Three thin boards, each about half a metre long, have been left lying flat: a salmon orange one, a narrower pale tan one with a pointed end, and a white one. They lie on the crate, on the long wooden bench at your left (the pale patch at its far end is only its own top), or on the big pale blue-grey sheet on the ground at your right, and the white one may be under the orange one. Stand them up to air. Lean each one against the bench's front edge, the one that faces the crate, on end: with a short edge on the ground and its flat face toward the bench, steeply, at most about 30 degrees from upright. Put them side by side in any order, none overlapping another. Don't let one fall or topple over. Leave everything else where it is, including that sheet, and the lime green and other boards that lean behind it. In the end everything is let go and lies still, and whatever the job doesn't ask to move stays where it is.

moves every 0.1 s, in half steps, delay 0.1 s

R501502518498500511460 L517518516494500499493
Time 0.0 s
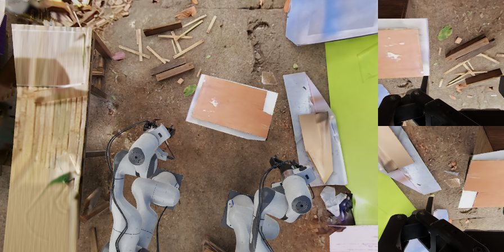C584 R602799238514588545404501527087e546753099 L453798282516588546404502528088e421754135

R504504536493500521460 L534536533488502500493
R504504552491500530460 L548550547484502499494
R509502567490498536460 L562556559482504499500
R510502575488498538460 L567556566479502497500
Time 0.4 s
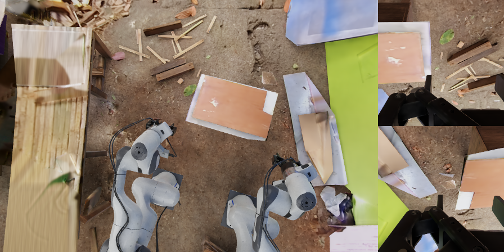C584 R602800241507590544404494528061e550749103 L456803284516590542404503529081e421749140

R510504577488496536460 L567552566479502497500
R513506581488494536460 L568552568480500499500
R513508583490494538462 L566552571480500499500
R513508583492494538471 L566550569482500499500
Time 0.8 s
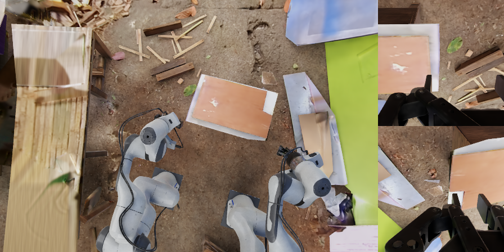C584 R603802252488591540408475529020e561737117 L465813293517594531405507531081e424737158

R518512586494496537480 L566552571481500497500
R521516592495496535489 L566552571481500497500
R521516592495496535500 L566552569481502497500
R525522595497496535500 L564552569481502497500
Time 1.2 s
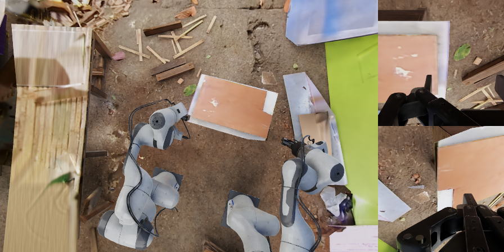C584 R604805262473588539413460529000e569731130 L472821299517596523405510531081e428730173

R528524597499496535500 L562552569481502497500
R530528601501496532500 L562552571482504499500
R526520575501496522500 L545536556488504498500
R528524575501496520500 L545538556488504498500
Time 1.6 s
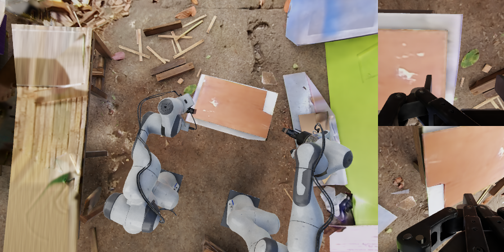C584 R607809275458582540422446530000e575728148 L480829307518597514405513530081e435727190

R527524579503498522500 L549538553486504498500
R530528586506498525500 L554544556483504497500
R529524568505498519500 L543534544486504498500
R533532570507498517500 L546538545484504499500
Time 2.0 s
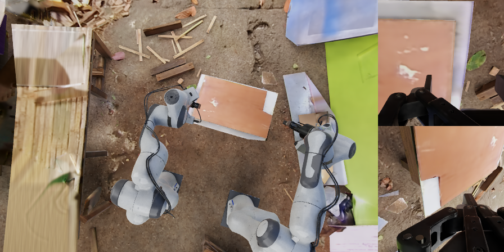C584 R610814285449575542429436529000e577728164 L486836314518598508406515530081e441727203

R534536574507500519500 L548538547482504499500
R537540581509500521500 L555542552479506497500
R534532563506500515500 L545532543486506498500
R538540563508500515500 L548538545484506499500
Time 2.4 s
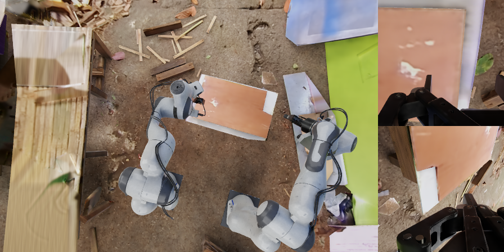C584 R613820294443568545437428529000e578731179 L492842320519598501406518529081e448730214

R539542567511500517500 L552540546484506499500
R544546572513502520500 L557544550481506497500
R537536557508500515500 L547534541483504497500
R537544557510500515500 L540546534488504498500
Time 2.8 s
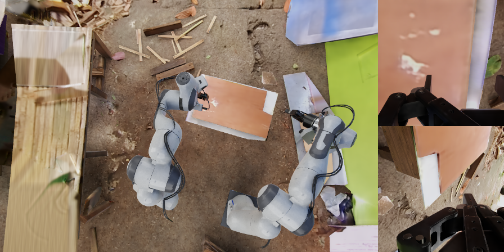C584 R618828303438560550445421527000e581738193 L498850327519598493406520529081e455735226

R536546561512502514500 L533556527489504498500
R539552569515502518500 L532568521489504498500
R533540554512500514500 L525550514491504497500
R533548552512500512500 L520528513493504497500
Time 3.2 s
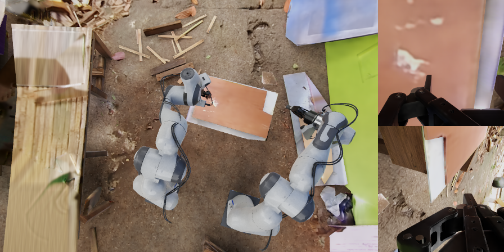C584 R622835309435554554451416525000e585744202 L501858329518598489406520529081e459740233

R533552554512502512500 L514506510497502494500
R531554556512502514500 L511492506
R526544547512502512500 L509488503
R516544538509500509500 L508490501
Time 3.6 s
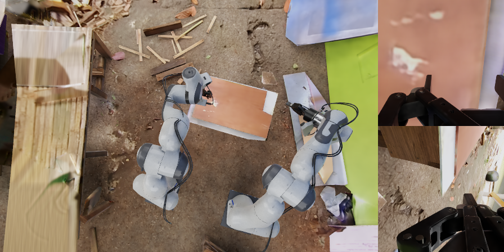C584 R625844315434548558457413523000e590752210 L503861331518598488407521529081e461742236

R507538531507498505500 L506492499
R500530526507498503500 L503494495
R498522525506498501500 L501498496
R499518520506498501500 L501498496
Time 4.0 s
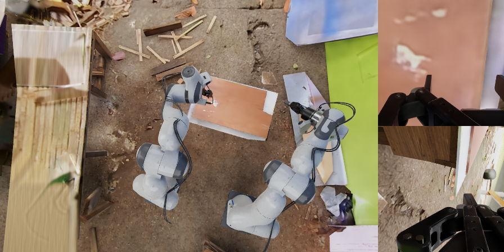C584 R626851319433545558460411523000e592758214 L503860331520597487407523530081e460742237

R503514518506498501500
R505512517506500501500
R507512517506500501500
R507512517506500501500
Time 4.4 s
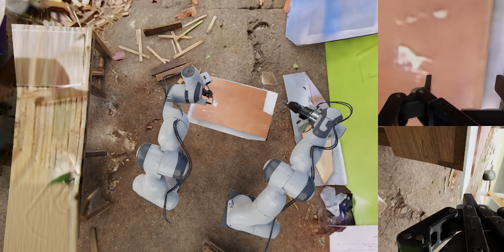C584 R624855320432545558460411522000e593760216 L504860331520597487407523530081e460742237

R507512517506500499500
R508506515506500499500
R508500515506500499500
R510496515506500499500
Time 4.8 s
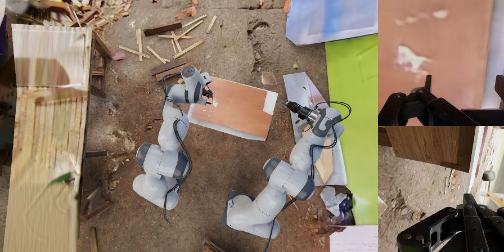C584 R624857320432544558460411522000e593761217 L504860331520597487407523530081e460742237

R510494513506502499500
R510494513
R510494511
R507496509
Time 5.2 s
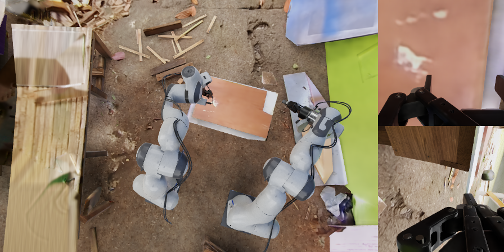C584 R624857321432544559460411521000e594762217 L504860331520597487407523530081e460742237

R505498507
R503500504
hold
hold
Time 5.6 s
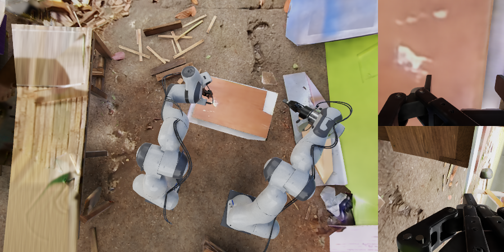C584 R625856322432543560460410520000e594762217 L504860331520597487407523530081e460742237

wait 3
R494502501 L497522496
R490504502 L495538493
R486504502 L495550493500498502500
R488504500 L495548497
R484506499 L499544506
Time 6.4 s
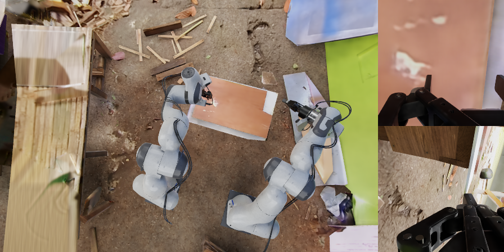C584 R624857323432543560460410519000e594762217 L503863329520597485407523529081e460742237

R479508497 L504538510
R475510498 L506534511
R473510496 L506532511
R475508496 L506530511
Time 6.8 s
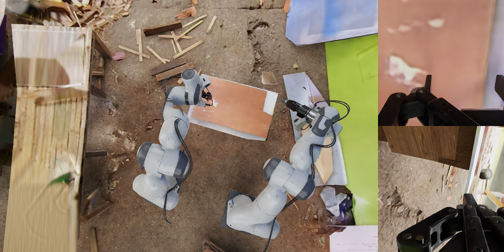C584 R623858323432543560460410519000e594762217 L502866328519597485407523528081e461743238

R475508494 L506530511
R475506494 L506530511
R476504492 L506530511
R480502491 L504528514
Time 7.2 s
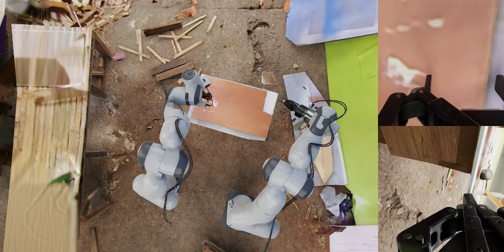C584 R620859324432543559460410519000e593762218 L503868328519597485407523528081e461744238

R484500490 L504524514
R488496490 L504522514
R490496489 L504520514
R492494489 L504518514
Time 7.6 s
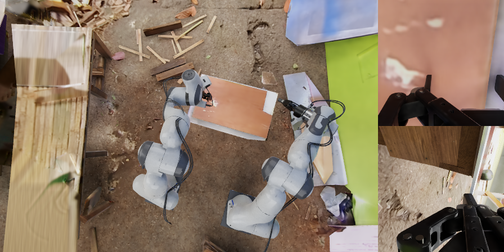C584 R619860324432543559460410519000e592762218 L503869328519597485407523528081e461744239

R493492491 L504518510
R497490494 L501512506
R499492496 L501508504
R502496498 L501508504
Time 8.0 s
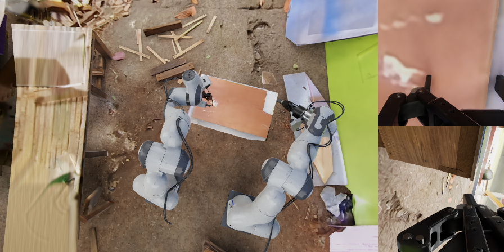C584 R618859323432543560460410519000e592761217 L503870329519597487407522528081e462744239

L501508504
L501508504
R500504500 L500508502
L500508502
L500508502
L500508502
L500508502
L500508502
L500508502
L502502502
L504498501
L514496498
L524496496
L541494489
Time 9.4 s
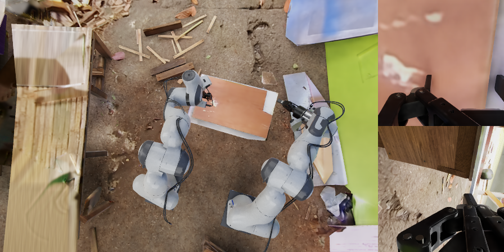C584 R618859323433543560460410520000e591760217 L504870329520597488407522529081e462744239

L552492484
L561490476
L569490473
L578490467
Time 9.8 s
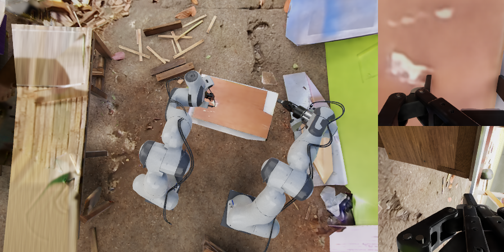C584 R618859323433543560460410520000e591760217 L507869329520597489407522530081e463744239

L587488464
L578488465494498501500
R496500503 L566490469494498501500
R517484491500500502540 L541468475494498501500
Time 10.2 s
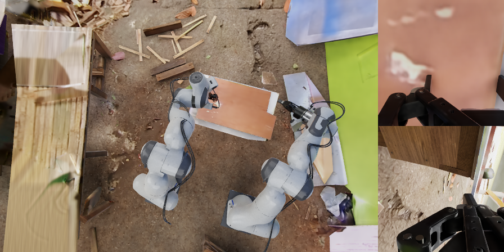C584 R619859322433544560460411520000e591760217 L512869328519598490407522530081e464744238

R539470478500500502540 L523446482494498499500
R554460467500500502540 L512428484494498499500
R548454444501498504533 L488410476494498501500
R532454422501500508524 L465398469492498501500
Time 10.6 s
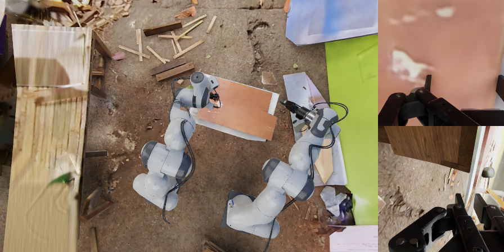C584 R623858321434544561459411520025e592760216 L514867328520598490407522530081e464744237

R514452409502500510516 L444390464492498501500
R500460425503500508507 L442412467492496503500
R489460419503500508500 L429420461495498505500
R484458411503500508500 L422426456495500505500
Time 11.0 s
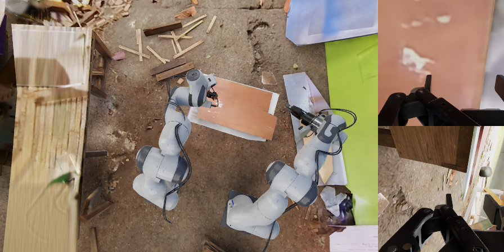C584 R628854312433542561461410520045e595757212 L510856327522597490407524529081e460740232

R482456400503500508500 L413422451495500505500
R485460417503500508500 L428432455495500505500
R484456411505500507500 L447446460495500505500
R483456404506500509500 L466462465495502505500
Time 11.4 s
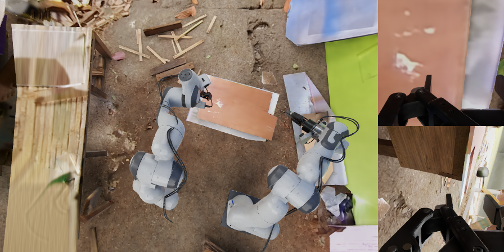C584 R627852302432540562463409519045e594752207 L502849325522597490407524528081e456736228

R482456398506500509500 L477474469493502505500
R482452389506502509500 L479478473493502505500
R482450389506502509500 L480478475495502505500
R479450394506502509500 L483478480497500505500
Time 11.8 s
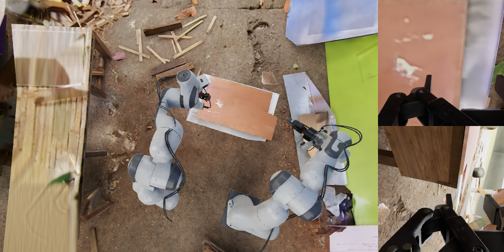C584 R627849290431537562466408518045e594747201 L500847323521597488407524529081e454735226

R479456418505500507500 L488482486
R479460430505500507500 L494488491
R480464438503500506500 L499496494
R481468442503500506500 L504502497
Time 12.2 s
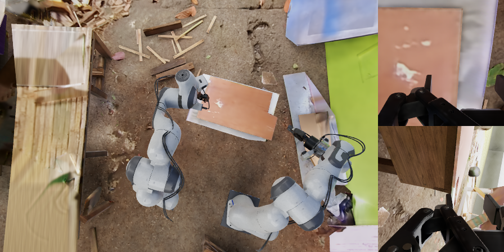C584 R626846279431535563469407517045e594742195 L498844321520597487407523529081e453734223

R483468446503500506500 L504506501
R486468452503500506500 L505504503
R487470456 L503504506
R487472459 L501504506
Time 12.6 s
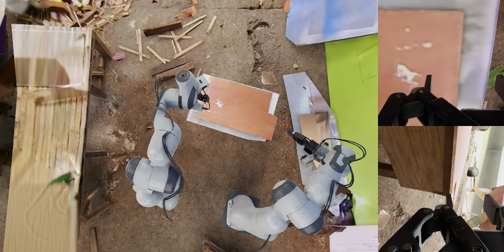C584 R626844274431534564470406517045e594741192 L498844320520597487407523528081e453733223

R486472462 L501504506
R486474462 L501504506
R486474464505498503500 L501504506
R487474470505498503500 L501504506
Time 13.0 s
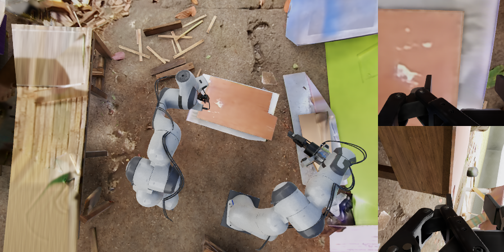C584 R625843271430534564471406517045e593739190 L498844320520597487407522528081e453733223

R490476475 L501504506
R489478480 L501502506
R489480482 L503502506
R489480482 L503502506
R489480482 L503500506
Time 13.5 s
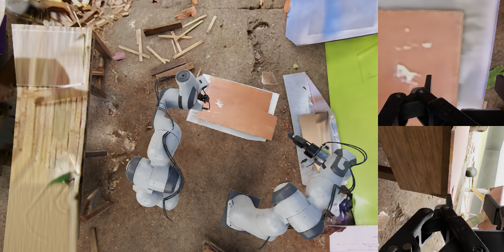C584 R625843269430533563471406516045e593739189 L498845320519597487407522528081e453733223

R492482485 L501500506
R494486489 L501498504
R497492494 L501498504
hold
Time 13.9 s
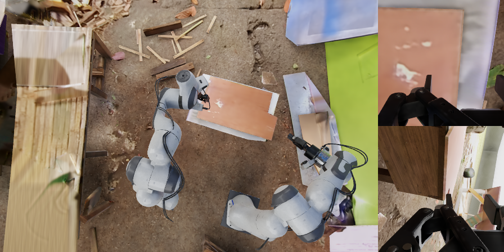C584 R624840267430531564472405515045e593738187 L498845321519597488407522528081e453734223

hold
R499504504
R501504504
R503504504
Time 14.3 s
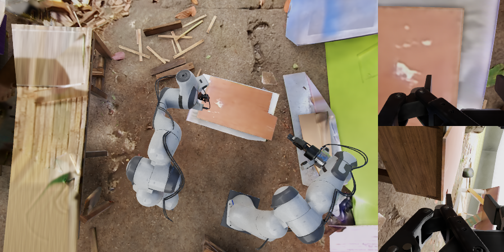C584 R624840267429531564472405515045e592737186 L498845321519597488407522528081e453734223

R504504501
R504504501
R504504501
R502504502
R502504502
R495524507
R487546510498502500500
R482564513
R478576518
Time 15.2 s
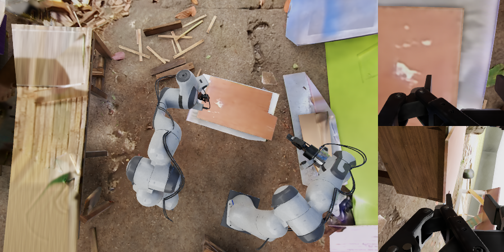C584 R622842267429531563472405516045e593738187 L498845321519597488407522528081e453734224

R474572524
R469564531502506500500
R462546542502506500500
R457530549502506498500
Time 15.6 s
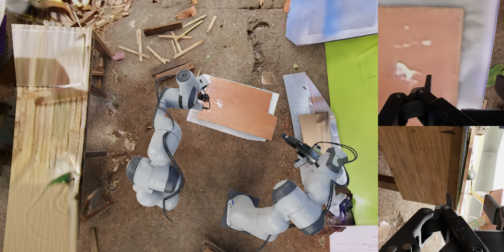C584 R618852270429531563473405516045e594741192 L498845321519597488407522528081e453734224

R452520554502506498500
R450514555502504498500
R455512548
R462510540
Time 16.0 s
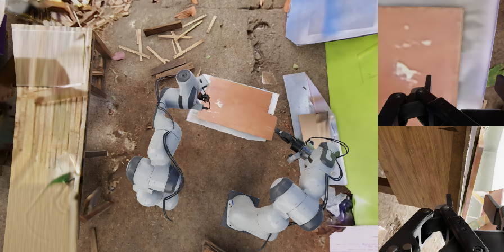C584 R610855277429531563473405516045e593742195 L498845321519597488407522528081e453734224

R478508528502506498500
R490506516500506498500
R499506508500506498460
R503504506500506498460
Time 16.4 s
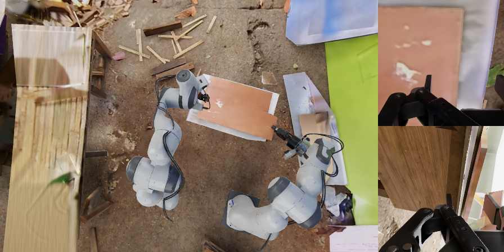C584 R606855281428531563473405515043e591742196 L498845321519597488407522528081e453734224

R503504506500506498460
R503504506500506498468
R501502504500506498477
R498500502502504498486
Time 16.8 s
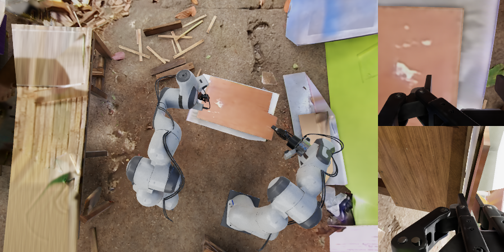C584 R607856282430531564473405516010e591742196 L498845321519597488407522528081e453734224

R498500500500502498490
R498502500500502498490
R500502500500500498490
hold
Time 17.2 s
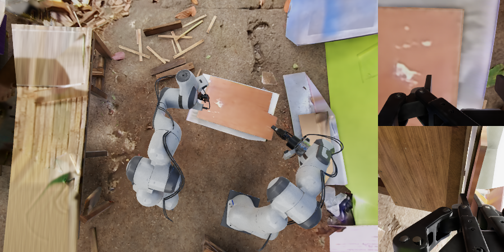C584 R606856281430531565473405516010e591742196 L498845321519597488407522528081e453734224

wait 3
R514500496
R527496492
R541492487
R550490486
R554488483
R554488483
R550490482
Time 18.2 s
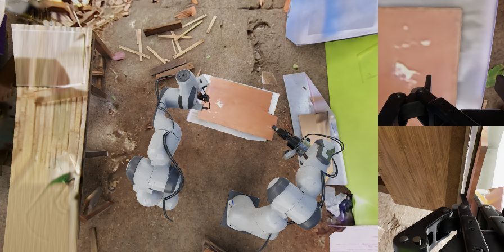C584 R607855282430531565472405516010e591742196 L498845321519597487407522529081e453734224

R546492483498500500524
R542494483498500500524
R540494484498500502523
R526490486501498504515
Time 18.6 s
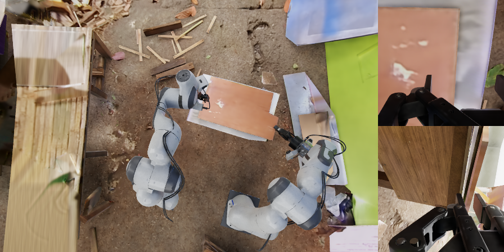C584 R611855281432533566471406516023e591742196 L498845321519597487407522529081e453734224

R509492493501496506506
R498494498499494506500
R490498502499496506500
R490502504
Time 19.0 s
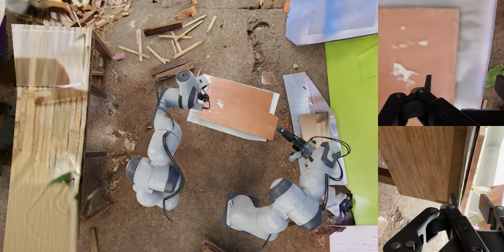C584 R614854279432532566471406516034e593742195 L498845321519597487407522529081e453734224

R494502503
R496500503
hold
hold
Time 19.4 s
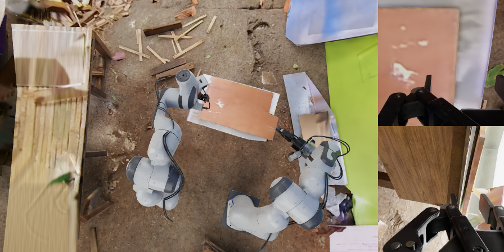C584 R613854279430531565473405516034e593743196 L498845321519597487407522529081e453734224

R495500505
R489502506
R485504506
R483508507
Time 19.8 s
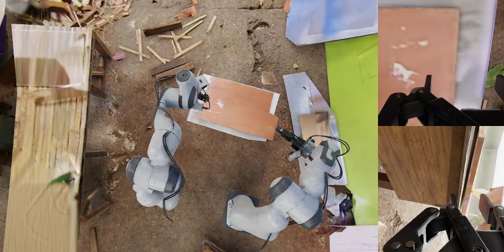C584 R612854280430531564473405516034e593743196 L498845321519597487407522529081e453734224

R483510509
R481512509
R485510508
R491510506
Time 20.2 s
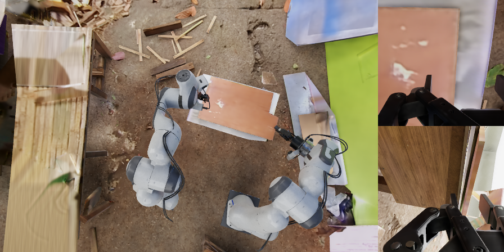C584 R610855280429530563473405515034e593743196 L498845321519597487407522529081e453734224

R494508503499506496500
R498508502499506496500
R498508502499506496500
R498506502499506496500
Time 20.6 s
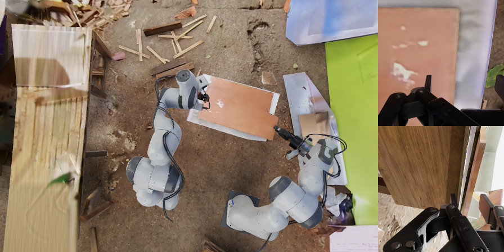C584 R609855281429530563473405516034e592743197 L498845321519597487407522529081e453734224

R498504500
hold
R498496498
R500494498
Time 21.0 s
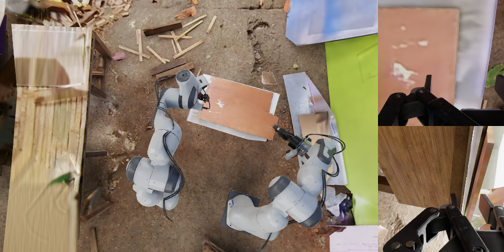C584 R609857281430532564473405517034e592743197 L498845321519597487407522529081e453734224

R500492498
R502494498
R502496498
hold
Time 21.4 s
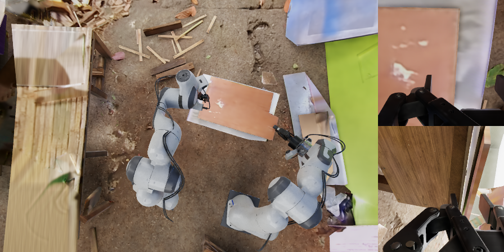C584 R609856281431532565473405517034e592742196 L498845321519597487407522529081e453734224

hold
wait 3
R496502501504500510500
R494502503507500517500
R492502503510500525500
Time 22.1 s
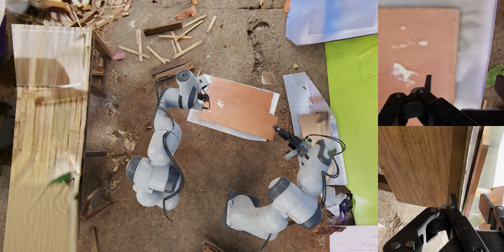C584 R609855281431531565473405516034e592742196 L498845321519597487407522529081e453734224

R495506505511500531500
R501510504508500525500
R505510507506500515500
R507506509504498510466
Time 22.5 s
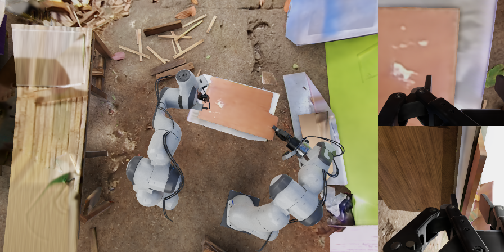C584 R607855280429521567484402513034e594745198 L498845321519597487407522529081e453734224

R506500511503498508466
R506498511503498506470
R506500509503498506479
R507502507503498506488
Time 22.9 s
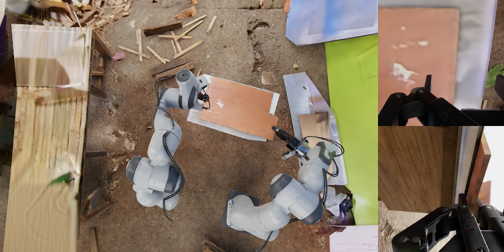C584 R607855281428519567485402512010e595746199 L498845321519597487407522529081e453734224

R507508505501500504493
R507510503498500502493
R504506501498500500493
R504504501
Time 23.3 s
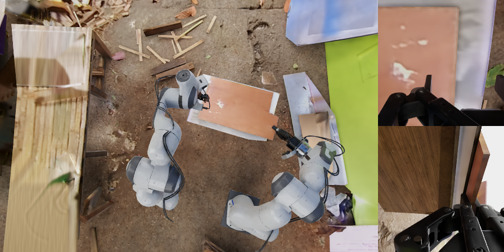C584 R607855282427516567488401510006e597747200 L498845321519597487407522529081e453734224

R504504501
R504504499
R504504499
R515498496
R525494494
R533492491
R537490488
